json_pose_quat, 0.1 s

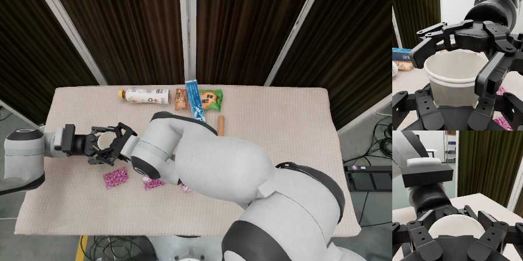R 489 334 148, 38 89 -24, 92 -38 3, 67. L 483 298 96, 13 -97 -22, -99 -13 0, 55. Camera 214 4 914, 39 1 -92, 6 -100 1
{"right": {"position": [0.489, 0.334, 0.148], "rotation": [0.333, -0.649, -0.444, -0.521], "gripper": 0.067}, "left": {"position": [0.483, 0.298, 0.096], "rotation": [0.411, 0.587, -0.516, 0.469], "gripper": 0.055}}

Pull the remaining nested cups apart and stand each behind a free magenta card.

{"right": {"position": [0.489, 0.335, 0.158], "rotation": [0.334, -0.649, -0.445, -0.520], "gripper": 0.068}, "left": {"position": [0.483, 0.300, 0.095], "rotation": [0.410, 0.588, -0.516, 0.469]}}
